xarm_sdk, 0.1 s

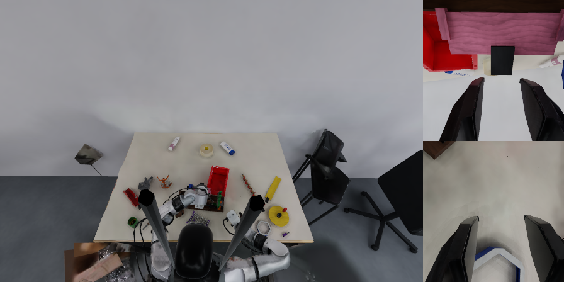R 278 -185 42, 73 3 -68, 47 -74 48, 38. L 387 26 160, 70 6 -71, 3 99 12, 33. Camera -49 -47 1061, 65 3 -76, 6 -100 1
right.set_servo_cartesian([278.1, -184.8, 41.5, 145.0, -33.8, 53.7])
right.set_gripper_position(391)
left.set_servo_cartesian([387.3, 25.7, 160.1, 170.7, 43.9, 171.6])
left.set_gripper_position(339)

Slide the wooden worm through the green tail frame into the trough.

right.set_servo_cartesian([300.0, -215.8, 49.6, 150.5, -29.4, 50.4])
right.set_gripper_position(398)
left.set_servo_cartesian([387.3, 25.6, 159.9, 170.7, 43.8, 171.6])
left.set_gripper_position(341)
